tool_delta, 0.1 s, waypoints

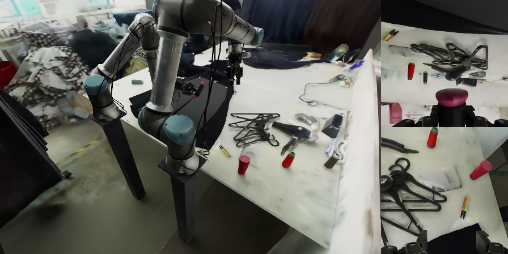R 265 493 954, 7 89 -44, -70 -27 -65, 65. L 45 592 1023, 91 31 -29, 29 4 96, 37. Camera 847, 0 66 75, 100 1 0

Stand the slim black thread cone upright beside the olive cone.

R407542431502496495499 L498498504500500500463
